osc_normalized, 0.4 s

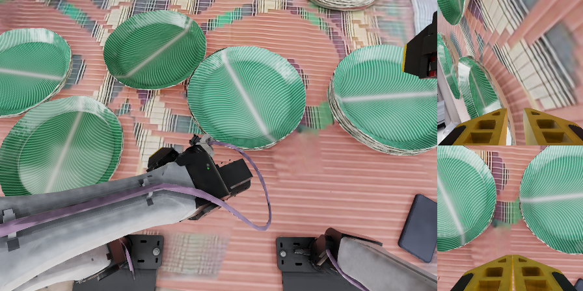R 279 -274 308, 48 0 -88, 1 -100 1, 0. L 195 130 87, 57 53 -63, -45 -44 -78, 12. Camera 57 -7 557, 35 2 -94, 1 -100 -2

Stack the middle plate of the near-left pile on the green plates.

[0.000, 0.000, 0.000, 0.000, 0.000, 0.000, 1.00, -0.020, 0.282, -0.068, -0.014, 0.001, 0.536, 0.74]
